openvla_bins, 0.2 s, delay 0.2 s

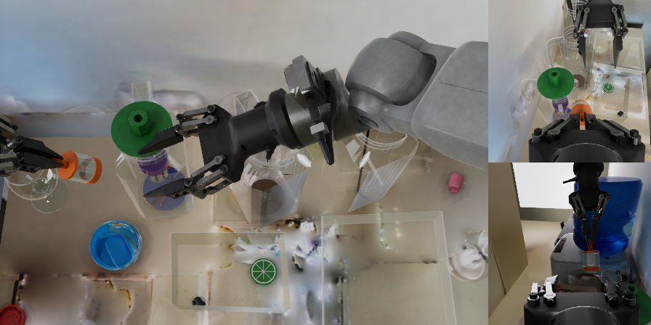R -115 12 707, -89 33 31, -20 -90 39, 57. L -228 -2 709, 62 19 76, 21 90 -39, 9. Camera 962, 0 -40 -92

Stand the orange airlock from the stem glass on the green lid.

128 129 129 128 128 128 166 127 127 129 127 126 129 0
